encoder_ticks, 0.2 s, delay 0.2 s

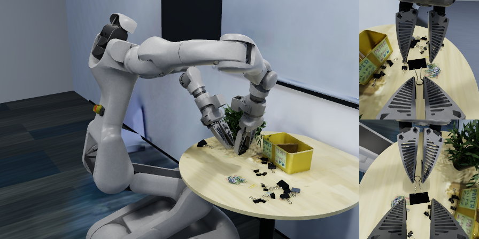R joints 60 -69 -147 -123 28 -16 52, 270 -190 125, 1 31 -95, 95 31 11, 62. L joints 19 44 64 -132 -78 62 15, 248 -125 115, 22 -63 -74, -95 -32 -1, 19. Base. Camera -652 -1493 819, 41 84 -34, 90 -44 0
2730,1264,377,653,2371,1861,2645,62,2268,2554,2778,540,1162,2758,2218,19,0,0,2048

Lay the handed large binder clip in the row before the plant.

2782,1238,374,679,2344,1920,2727,64,2272,2576,2775,525,1166,2749,2209,6,0,0,2048
